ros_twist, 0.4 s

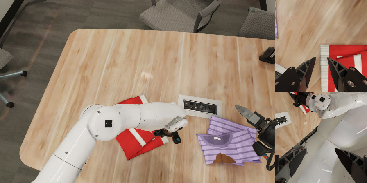R 425 -337 422, 63 73 -25, -29 52 81, 82. L 406 -130 46, 1 0 -100, -59 81 0, 34. Camera 90 -53 1054, 45 10 -89, 21 -98 0

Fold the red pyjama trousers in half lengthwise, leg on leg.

right_twist: {linear: {x: 0.000, y: 0.000, z: 0.000}, angular: {x: 0.00, y: 0.00, z: 0.00}}
right_gripper: {position: 0.082}
left_twist: {linear: {x: 0.000, y: -0.001, z: -0.029}, angular: {x: -0.01, y: 0.01, z: 0.00}}
left_gripper: {position: 0.034}
